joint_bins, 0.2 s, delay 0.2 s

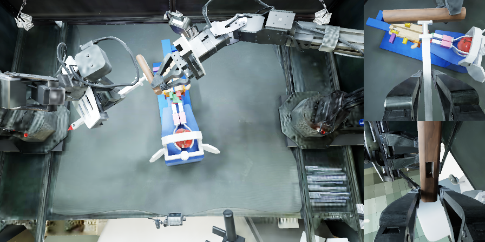R joints -21 -3 16 80 47 0, 12 30 322, -45 84 -29, 10 -28 -95, 23. L joints -15 -23 20 29 63 -50, 2 122 298, 28 -60 -75, -89 -46 4, 11. Camera -198 -18 812, 25 -1 -97, -2 -100 1

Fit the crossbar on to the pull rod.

128 128 128 128 128 128 0 129 129 127 129 127 128 0
